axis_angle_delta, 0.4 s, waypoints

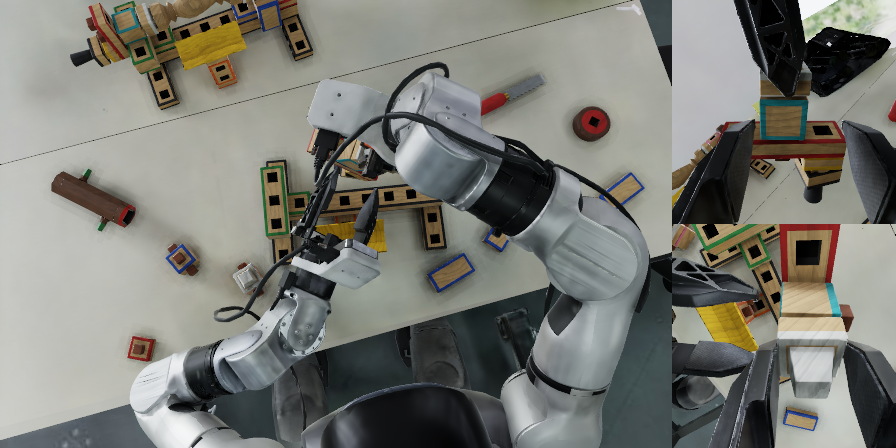R 318 -48 230, 18 22 -96, 86 -51 4, 31. L 286 -24 207, 81 -58 3, -50 -71 -49, 50. Camera 146 32 834, 16 -4 -99, -22 -98 0

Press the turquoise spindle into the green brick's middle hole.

right position: 0.4 -0.4 0.0; rotation: -0.64 -0.62 -0.46 1.5; gripper: 0.0
left position: 0.6 0.6 0.2; rotation: -0.11 -0.22 0.97 1.8; gripper: 5.0
